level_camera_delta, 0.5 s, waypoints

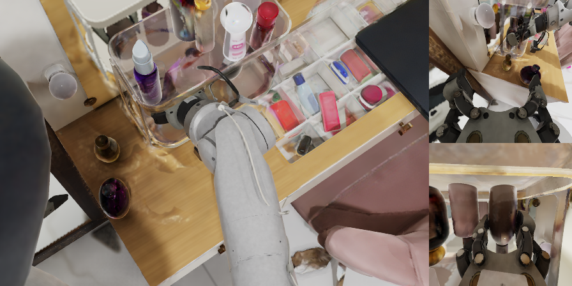R -98 883 444, -53 55 64, -77 0 -63, 57. L -287 826 268, 57 24 79, 82 -3 -57, 121. Camera 953, 0 93 36, 100 0 0

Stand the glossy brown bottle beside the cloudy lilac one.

R496504502499501500459
